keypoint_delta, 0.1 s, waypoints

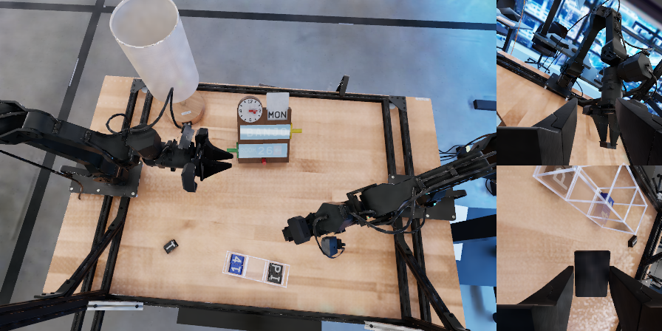R 119 779 86, -68 71 -19, -67 -71 -24, 25. L -47 637 239, 100 0 -8, -7 -49 -87, 31. Camera 905, 0 94 34, 100 0 0

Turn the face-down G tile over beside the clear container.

R499462554422411509466439537 L500500499500497496501501504
